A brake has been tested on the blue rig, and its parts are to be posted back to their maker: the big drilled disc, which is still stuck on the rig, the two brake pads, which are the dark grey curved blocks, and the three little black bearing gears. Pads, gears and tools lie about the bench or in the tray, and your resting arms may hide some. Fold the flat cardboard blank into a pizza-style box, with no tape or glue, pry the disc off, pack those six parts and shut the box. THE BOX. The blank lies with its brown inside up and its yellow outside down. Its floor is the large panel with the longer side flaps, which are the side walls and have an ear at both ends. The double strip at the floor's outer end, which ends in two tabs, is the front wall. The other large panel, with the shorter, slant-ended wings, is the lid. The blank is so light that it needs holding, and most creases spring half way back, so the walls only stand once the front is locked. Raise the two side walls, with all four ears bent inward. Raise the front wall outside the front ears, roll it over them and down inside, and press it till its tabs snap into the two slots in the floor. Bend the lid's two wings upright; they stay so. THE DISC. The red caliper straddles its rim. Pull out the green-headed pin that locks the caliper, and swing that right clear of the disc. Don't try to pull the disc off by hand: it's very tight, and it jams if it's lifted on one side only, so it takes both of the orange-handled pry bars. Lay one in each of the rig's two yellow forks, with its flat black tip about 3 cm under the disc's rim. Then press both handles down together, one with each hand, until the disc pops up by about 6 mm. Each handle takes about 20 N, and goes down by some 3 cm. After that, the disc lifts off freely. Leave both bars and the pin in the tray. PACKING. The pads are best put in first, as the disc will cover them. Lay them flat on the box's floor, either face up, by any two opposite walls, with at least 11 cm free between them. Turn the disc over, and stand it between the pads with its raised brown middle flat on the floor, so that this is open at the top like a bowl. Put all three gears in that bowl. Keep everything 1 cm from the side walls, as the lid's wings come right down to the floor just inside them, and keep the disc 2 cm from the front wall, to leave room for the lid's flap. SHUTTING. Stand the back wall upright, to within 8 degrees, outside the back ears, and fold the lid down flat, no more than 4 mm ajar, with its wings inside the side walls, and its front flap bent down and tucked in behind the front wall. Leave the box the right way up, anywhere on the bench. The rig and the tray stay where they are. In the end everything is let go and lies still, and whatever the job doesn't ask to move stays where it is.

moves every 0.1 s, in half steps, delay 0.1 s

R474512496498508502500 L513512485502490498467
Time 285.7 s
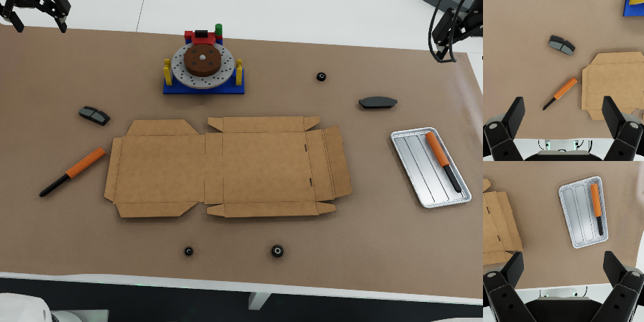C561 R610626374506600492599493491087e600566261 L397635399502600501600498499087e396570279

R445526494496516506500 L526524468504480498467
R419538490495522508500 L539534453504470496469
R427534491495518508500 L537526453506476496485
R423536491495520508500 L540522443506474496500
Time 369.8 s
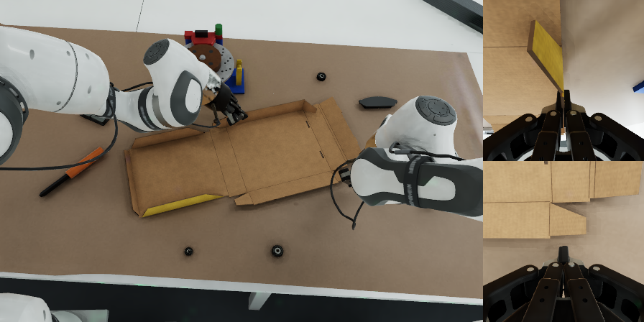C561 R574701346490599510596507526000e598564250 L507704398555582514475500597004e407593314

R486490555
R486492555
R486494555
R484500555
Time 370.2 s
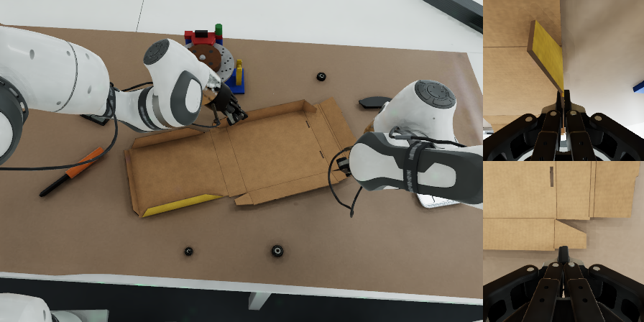C561 R572697350490599510596508527000e597565251 L507704398555582514475500597004e407593314

R484504557
R508502558486500507500
R532496556477500514500
R559496562472498524500
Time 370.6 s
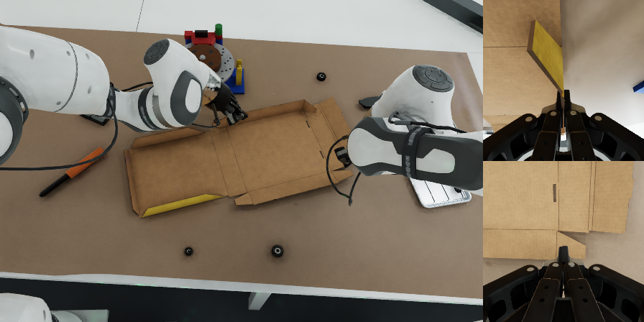C561 R571694354489599507596509527000e597565254 L507704398555582514475500597004e407593315

R573500571472496532500
R559510566478496530500
R557524570484498533500
R553534570487498537500
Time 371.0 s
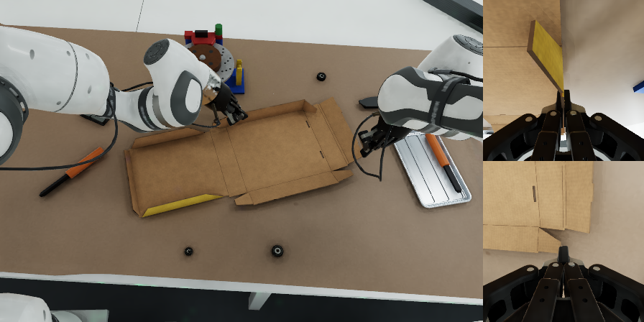C561 R582690360478597495594523525000e599566260 L507704398555582514475500597004e407593315

R545536563490496533500
R547544563490496531500
R543550563492498531500
R522564555494498527500
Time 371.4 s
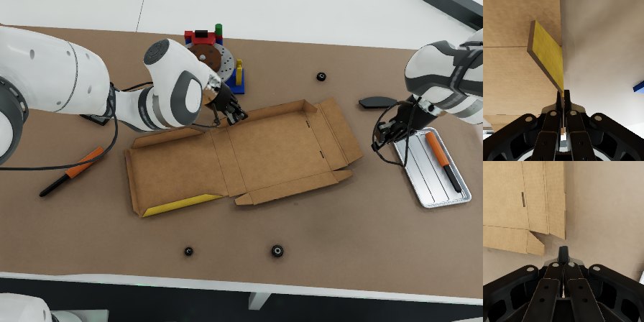C561 R591691365464593490590537523000e601568270 L507704398556582514475500597004e407593315

R507574548497498520500
R495568538499498512500
R486564531501498510500
R484556531503498508500
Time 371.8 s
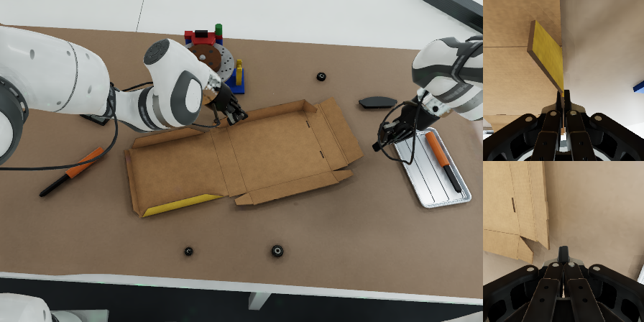C561 R593698367458590486587544522000e602571279 L507704398556582514475500597004e407593315

R482552531505498508500
R484550531504500506500
R486550531504500506500
R486552531506500504500
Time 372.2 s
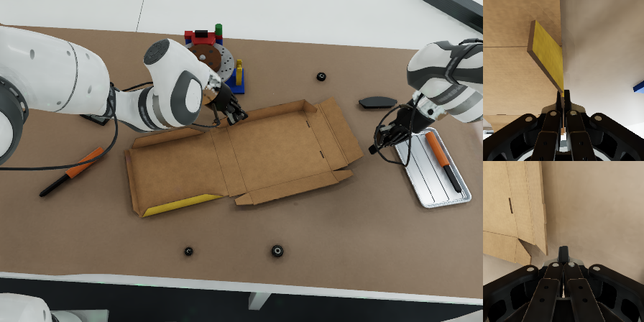C561 R592701367457589485586545522000e602572281 L507704398556582514475500597004e407593315

R488552531506500504500
R486554531506500504500
R486552529504500506500
R488548527504500506500
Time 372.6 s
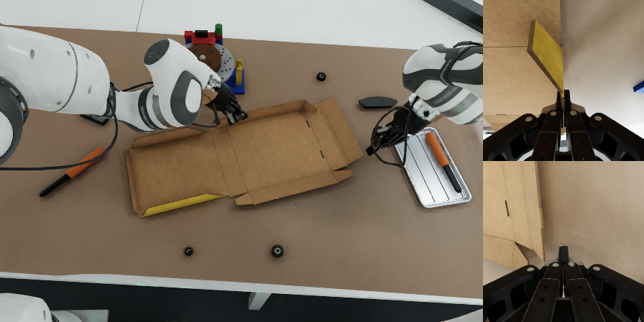C561 R591703368457589486586545522000e602573283 L507704398556582514475500597004e407593315

R492542529506500506500
R494538528506500504500
R494534528506500504500
R492534529506500504500
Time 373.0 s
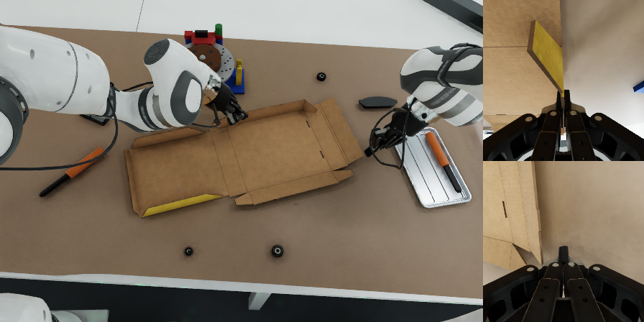C561 R591704368457589485586545522000e601574284 L507704398556582514475500597004e407593315

R492534529506500504500
R494532523
R497526516
R501516510
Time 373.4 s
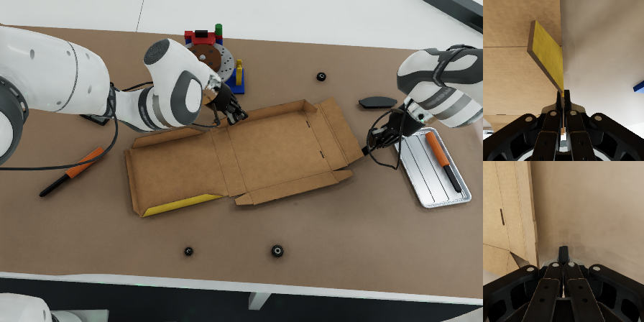C561 R590707370456589488586546524000e601575286 L507704398556582514475500597004e407593315

R502504506
R502496502
R502492498
R502494494
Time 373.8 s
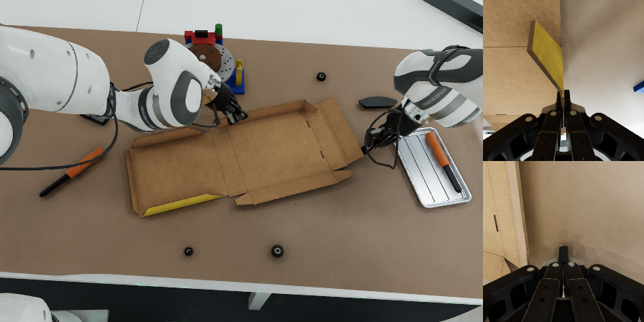C561 R590709372456589488586546524000e601576289 L507704398556582514475500597004e407593315

R502494494
R502494494
R500494494
R500494494
R498494494
R498494494
R498494494
R498494494
R500496494
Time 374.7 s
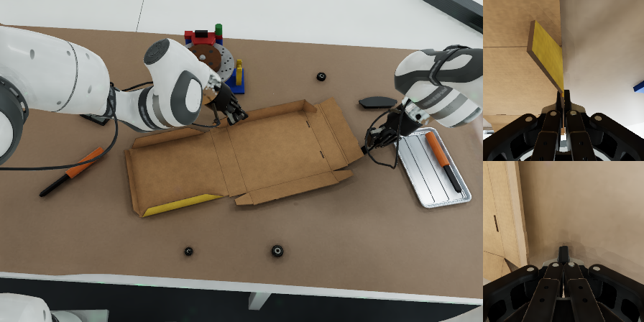C561 R590709372456589488586546524000e601576288 L507704398556582514475500597004e407593315

R499498492
R500498494
R500500496
hold
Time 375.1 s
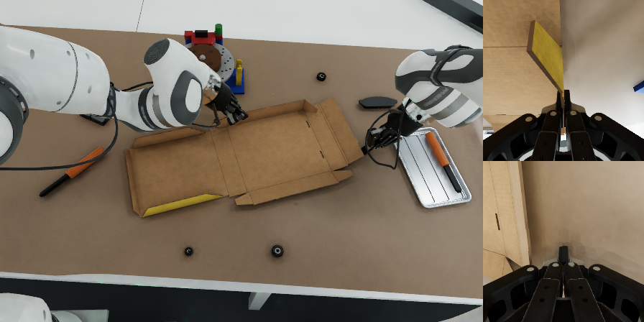C561 R590709371456589488586546524000e601576288 L507704398556582514475500597004e407593315

hold
hold
R512466497500500496500
R524432494501500490500
R517420485503500486500
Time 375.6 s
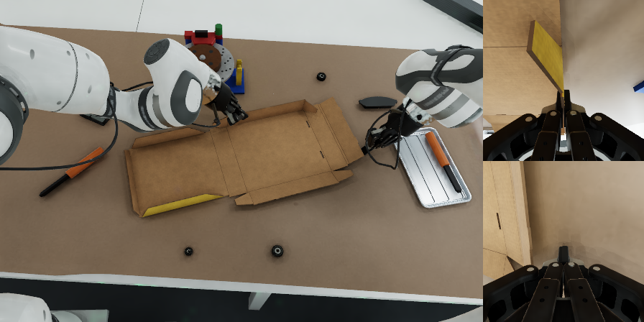C561 R590707371456589488586546524000e601575286 L507704398556582514475500597004e407593315

R508420471505502480500
R480446449506502477500
R455474433506504475500
R441494432508504473500
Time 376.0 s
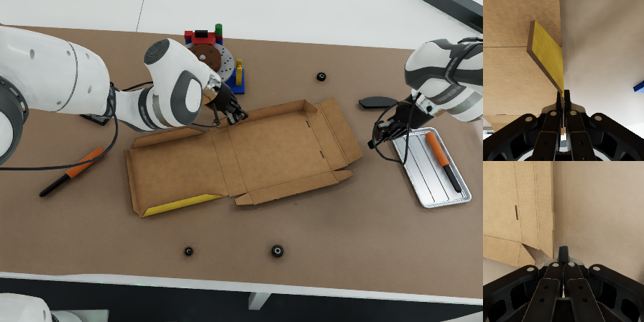C561 R590696368460591491588541526000e601570277 L507704398556582514475500597004e407593315

R433504431510504471500
R433506433512504471500
R435502436514504473500
R435498436516504473500
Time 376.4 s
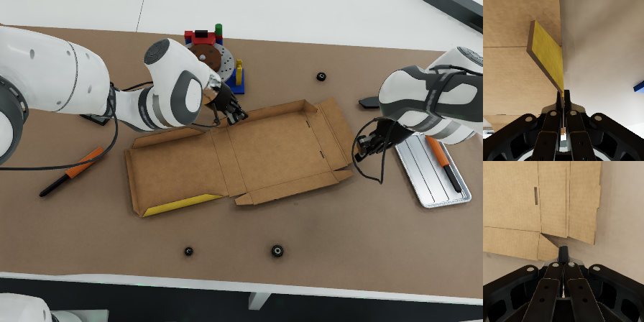C561 R579697358471595494592530526000e598567265 L507704398556582514475500597004e407593315

R435494438516504475500
R435492438516504475500
R434492441516504475500
R432492443516502477500
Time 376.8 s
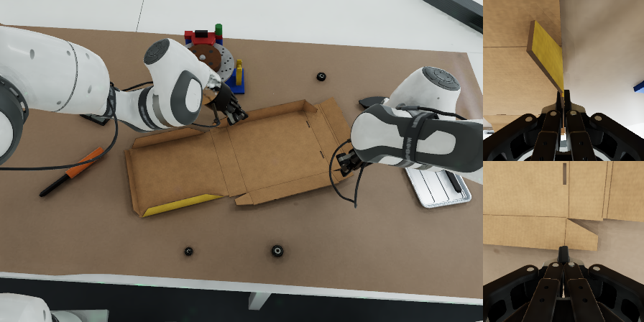C561 R568698348482598499595518527000e596565254 L507704398556582514475500597004e407593315

R432490445518502477500
R432502451519502479500
R437510458517504483500
R450512471515502487500
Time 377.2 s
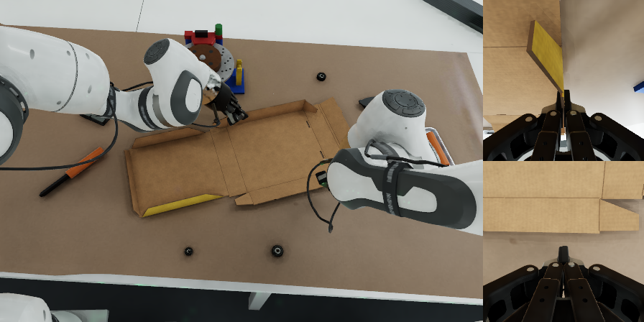C561 R558699338493600504596506528000e594565246 L507704398556582514475500597004e407593315

R463520489512502493500
R474524504510502495500
R479528512508502497500
R477530514
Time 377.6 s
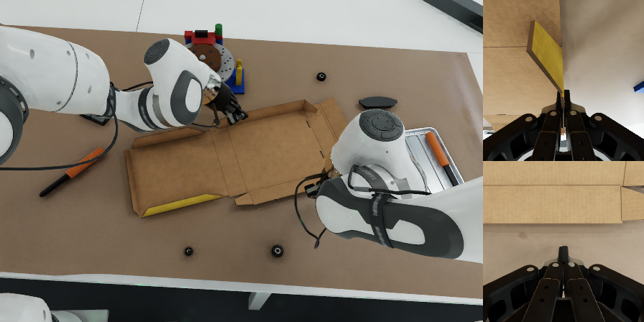C561 R554702334497600508596500527000e593565245 L507704398556582514475500597004e407593315

R475532516
R475532518
R477530520
R477528520
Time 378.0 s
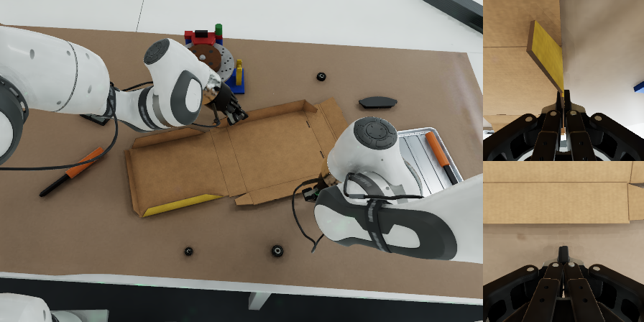C561 R554705333498600509596499527000e592565247 L507704398556582514475500597004e407593315

R477528520
R477522520
R477516520
R479512520
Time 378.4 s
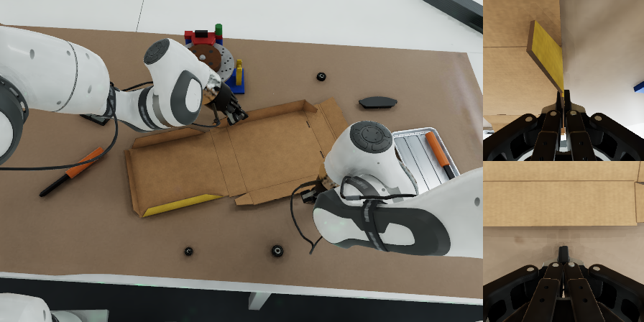C561 R553708333498600509596499527000e591565251 L507704398556582514475500597004e407593315

R479508520
R479506520
R481506517
R485504513
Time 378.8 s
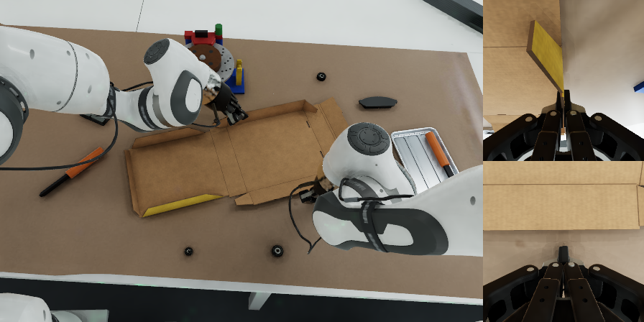C561 R552709334498599510596499527000e591565252 L507704398556582514475500597004e407593315

R489502509
R494502504
hold
hold
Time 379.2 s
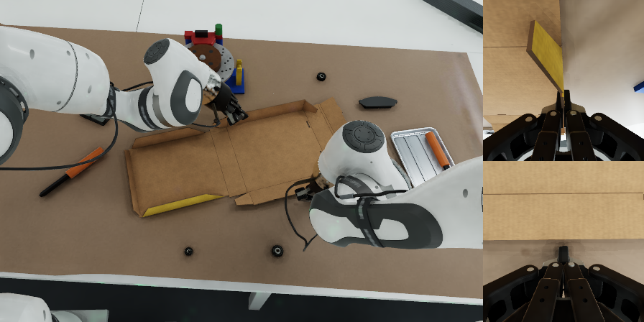C561 R550710336498599510596499526000e590565255 L507704398556582514475500597004e407593315

R504496498
R504496498
R504496498
R504496498
R504496498
R504496498
R504496498
R504496498
R504496498
R504496498
R504496498
R504496498
R504496498
R504498498
R504498498
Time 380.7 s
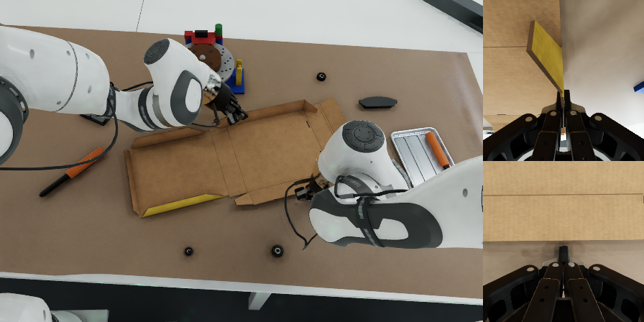C561 R550709336498599510596499526000e590565255 L507704398556582514475500597004e407593315

hold
hold
hold
hold
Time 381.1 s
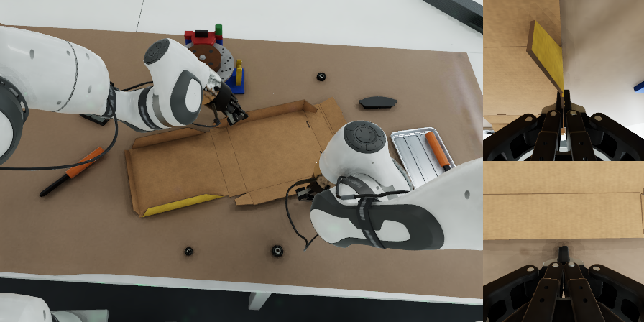C561 R551709336498599511596499526000e591565254 L507704398556582514475500597004e407593315

hold
R496502504
R495502510
R491502517
R490502523
R488502529
R486504531
R488508527
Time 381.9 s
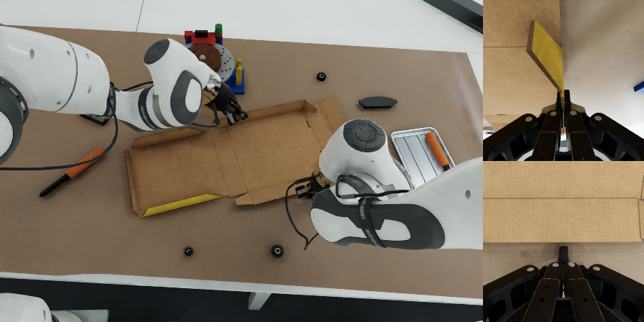C561 R551708338498599512596499527000e591565254 L507704398556582514475500597004e407593315

R489512521
R491514515494502500500
R491514515494502500500
R491512517494502500500
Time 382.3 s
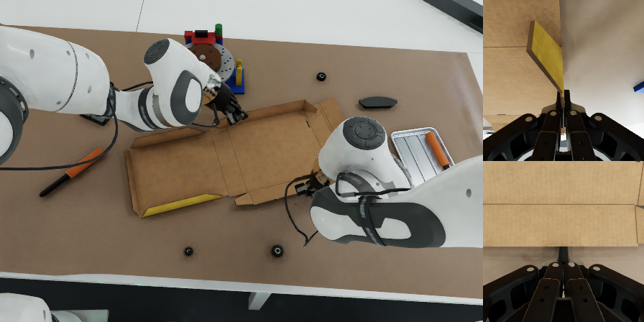C561 R550707338498599512596499528000e591565255 L507704398556582514475500597004e407593315

R491506517
R489502519
R489496519
R489492521 L504500496
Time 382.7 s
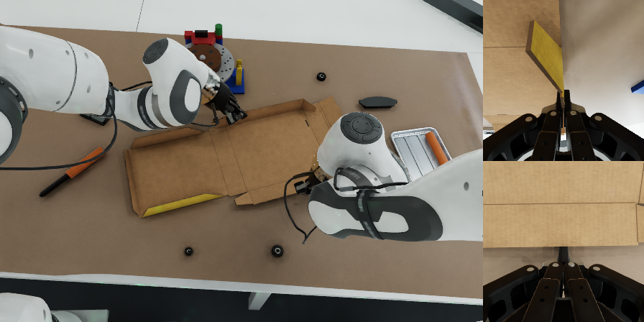C561 R550707339499599510596499527000e591565256 L507704398556582514475500597004e407593315

R488488523 L504500496
R488486527 L504500496
R486484531 L504500496
R485482537 L506500494
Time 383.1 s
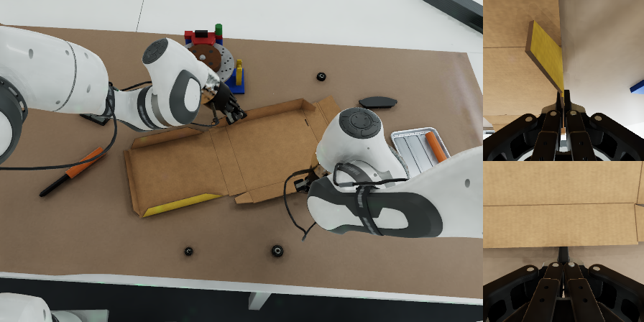C561 R550706340499600509596498527000e591565256 L506704399556582515474500597004e407593315

R483482539 L506500494
R481484545 L507500491
R479488548 L507500491
R479492544 L509500489
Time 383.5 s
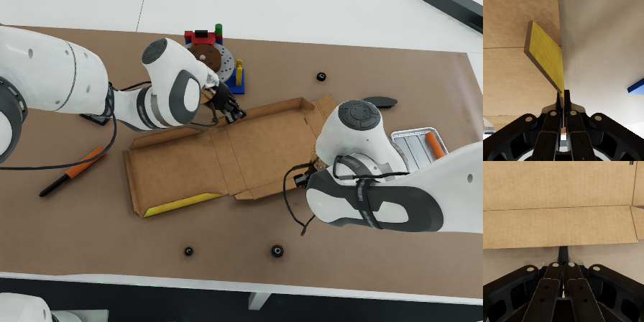C561 R550704342500600509597498526000e591565256 L506704399555582515474500597004e407593315

R480498535 L509500489
R498506506501498508500 L511500487
R518514477499498510500 L511500487
R535516451499498512500 L509500489
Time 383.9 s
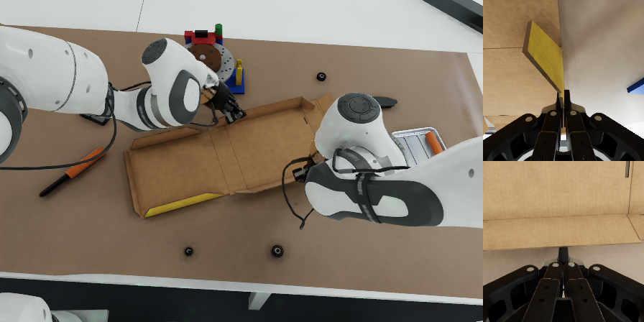C561 R549703345499600509597499526000e591565256 L506704399556582515474500597004e407593315

R545514435499496512500 L506500494
R558506446503496512500
R563496461505496510500
R567492483507496510500 L496500502
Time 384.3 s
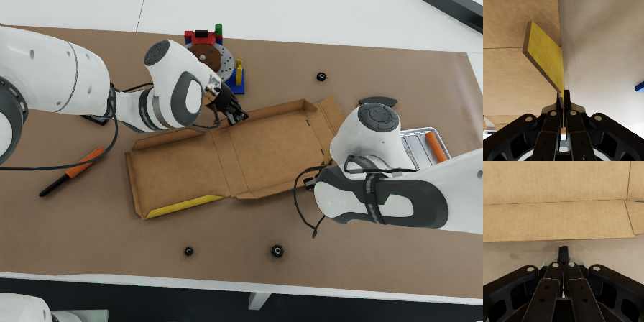C561 R556706339495600506597504526000e592565254 L508704397556582514475500597004e407593315

R566492497505496508500 L496500502
R544494499505496508500 L496500502
R538496501505498508500 L496500502
R532498500504498506500 L496500502
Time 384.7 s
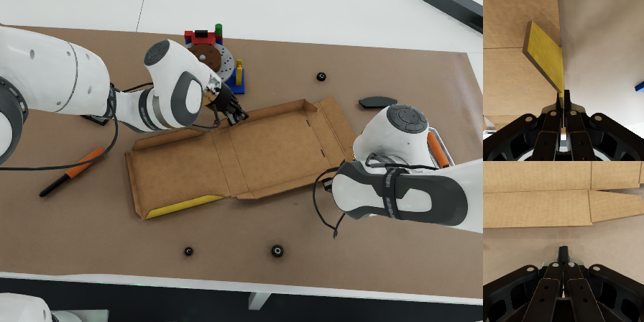C561 R566706340493600506596505526000e594565252 L508704397556582514475500597004e407593315

R532498500504498506500 L496500502
R530498500504496506500 L496500502
R528500500504496506500 L496500502
R524500498504496506500 L496500502
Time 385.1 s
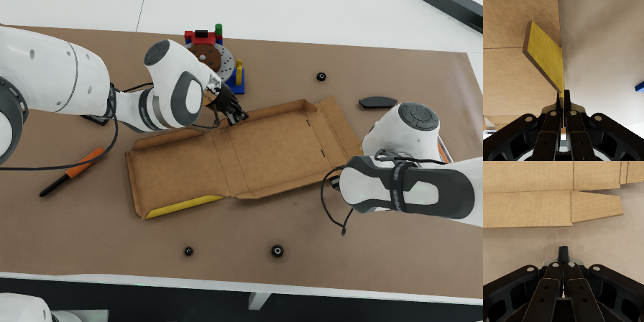C561 R571706341492599506596506526000e595565252 L508704397556582514475500597004e407593315

R522500496504498506500 L496500502
R520502497504498506500 L496500502
R520502497502498504500 L496500502
R518502497504498504500 L496500502
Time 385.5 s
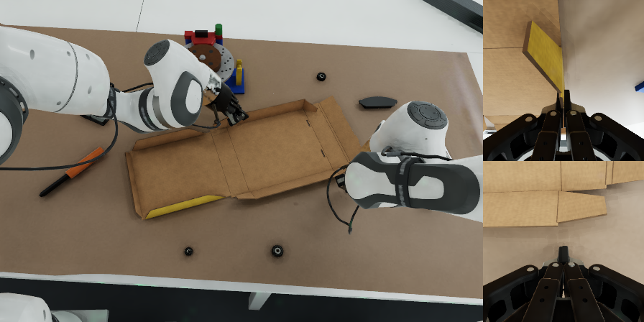C561 R573706342491599506596507526000e596565252 L508704397556582514475500597004e407593315

R512502495 L496500502
R508502495502496504500 L496500502
R504502494502496504500 L496500502
R504502494 L496500502
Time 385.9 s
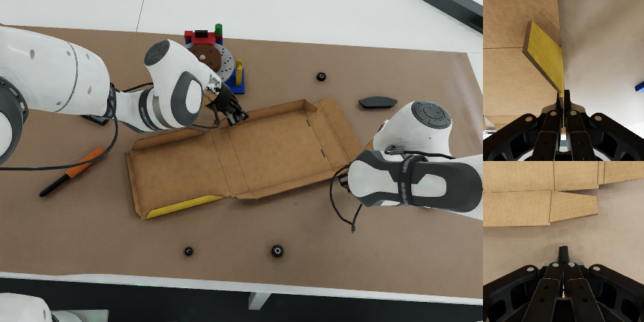C561 R575706342491599507596507526000e596565252 L508704397556582514475500597004e407593315

R504502494 L496500502
R504502494 L496500502
R504502494 L496500502
R502500496 L496500502
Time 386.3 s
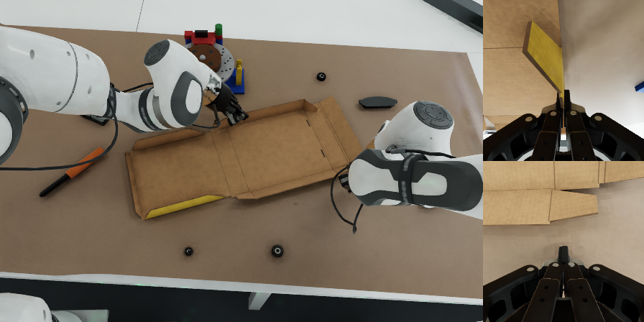C561 R575706342490599506596508527000e596565252 L508704397556582514475500597004e407593315

L496500502
R500496498 L496500502
R498496498 L496500502
R498494498 L496500502
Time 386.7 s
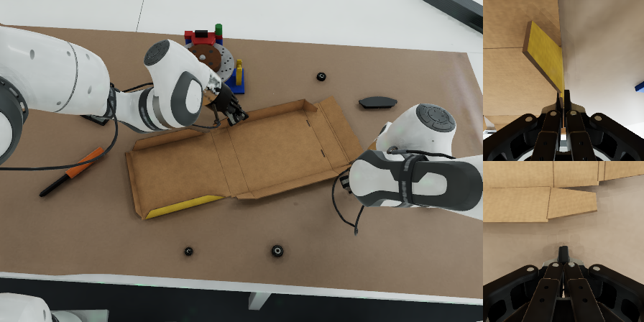C561 R575707342489599507596508528000e596565252 L508704397556582514475500597004e407593315

R498494498 L496500502
R498496498 L496500502
L496500502
L496500502
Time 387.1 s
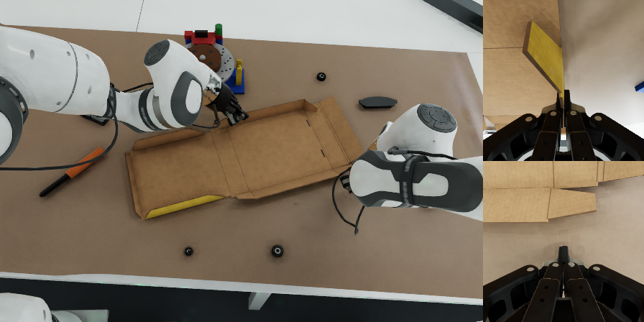C561 R575706342489599508596508528000e596565252 L508704397556582514475500597004e407593315

L496500502
L496500502
L496500502
R497498512 L496500502
R496498524 L496500502
R497496536500498500500 L496500502
R495496546 L496500502
R495496548 L496500502
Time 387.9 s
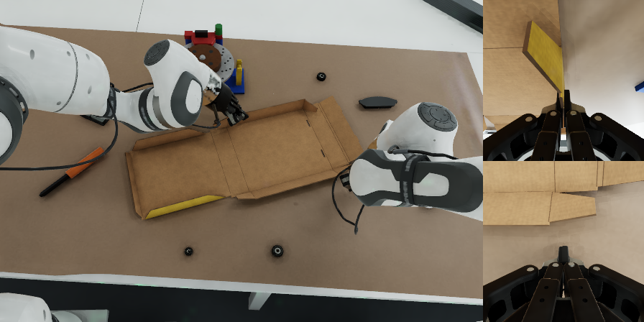C561 R575705344489599509596508528000e596565251 L508704397556582514475500597004e407593315

R496496550 L496500502
R495498548494498498500 L496500502
R495496546494498498500 L496500502
R495496546494498498500 L496500502
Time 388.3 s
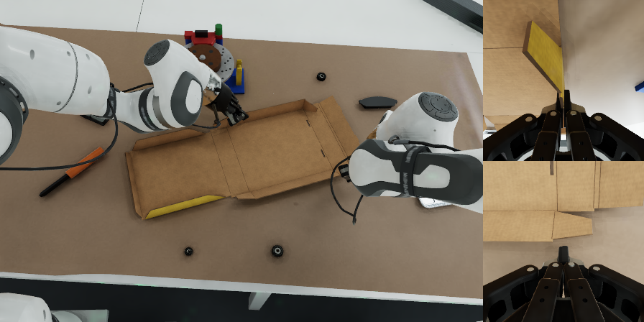C561 R573701348488599511595509528000e596565252 L508704397556582514475500597004e407593315

R495494544492498497500 L496500502
R495496546492498497500 L496500502
R493498549492498497500 L496500502
R495502548494498494500 L496500502
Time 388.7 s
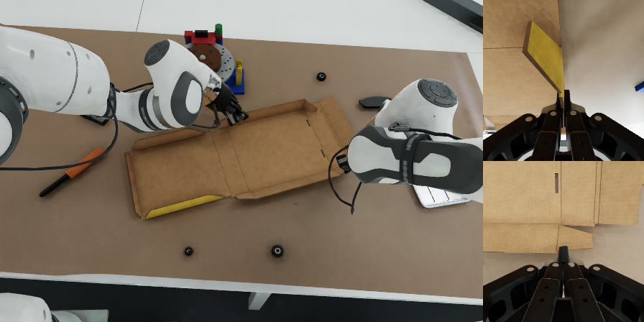C561 R571698353487599511595510529000e596565253 L508704397556582514475500597004e407593315

R495506548494500494500 L496500502
R499512538494500494500 L496500502
R502516530492502495500 L496500502
R526506530482500499500 L496500502
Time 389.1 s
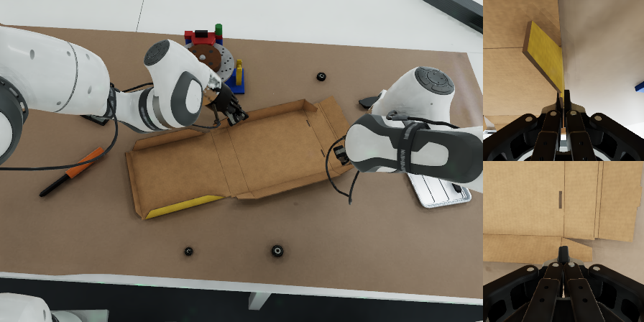C561 R569696357486598511595510530000e596565255 L508704397556582514475500597004e407593315

R549494537472500506500 L496500502
R572490551469500516500 L496500502
R587492566470500524500 L496500502
R574506561475500522500 L496500502
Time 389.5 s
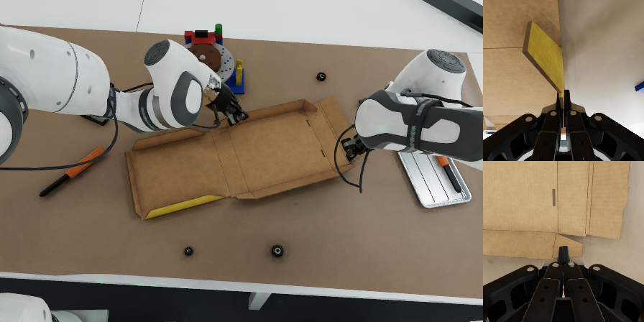C561 R574692359482598502594517529000e597565258 L508704397556582514475500597004e407593315

R575522563478498526500 L496500502
R573534563480498529500 L496500502
R564536558482498525500 L496500502
R566544557484500525500 L496500502
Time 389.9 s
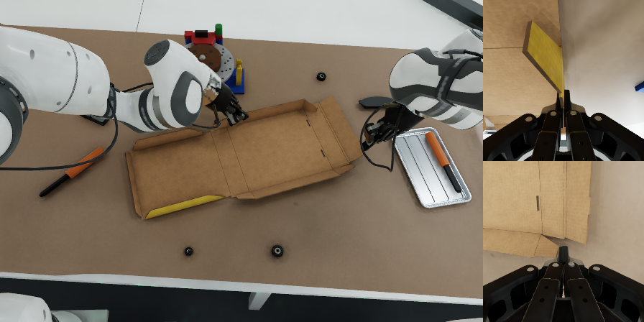C561 R584690365468594494590533528000e599567267 L508704397556582514475500597004e407593315

R562550556484500523500 L496500502
R543564545487500519500 L496500502
R528574534489500511500 L496500502
R516566523490500505500 L496500502
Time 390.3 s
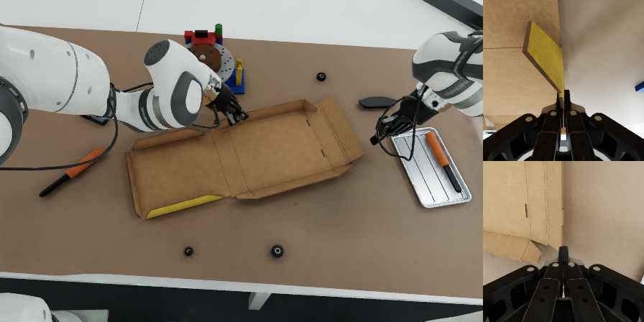C561 R591694371457590491586544527000e602571277 L508704397556582514475500597004e407593315

R505562516490498503500 L496500502
R503556514494500500500 L496500502
R501552514 L496500502
R503550514 L496500502
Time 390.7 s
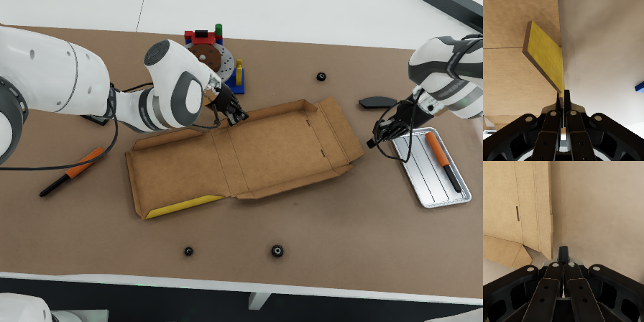C561 R591699371455588488584547526000e603573283 L508704397556582514475500597004e407593315

R505550516 L496500502
R505552514 L496500502
R507552514 L496500502
R505554514 L496500502
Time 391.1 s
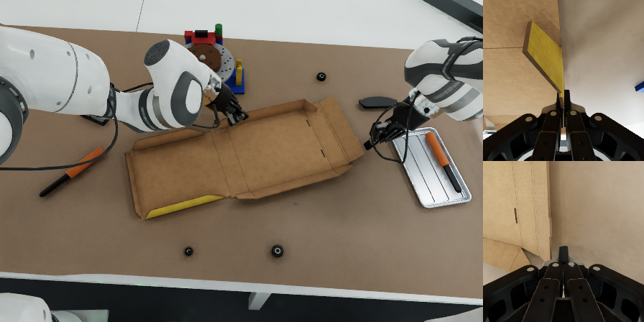C561 R590702372454588488584547526000e603574284 L508704397556582514475500597004e407593315

R507552512 L496500502
R507548512 L496500502
R509542511 L496500502
R511538511 L496500502
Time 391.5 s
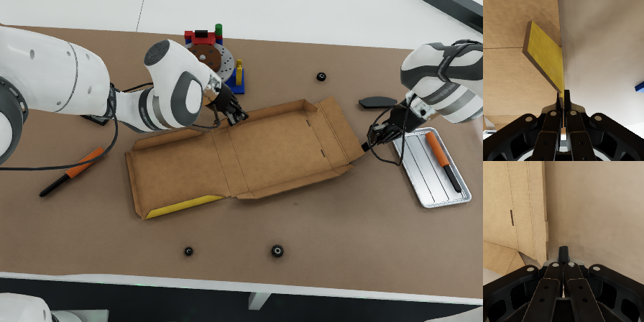C561 R589704372454588488584547526000e603575286 L508704397556582514475500597004e407593315

R511534511 L496500502
R511534511 L496500502
R509532511 L496500502
R507524510 L496500502
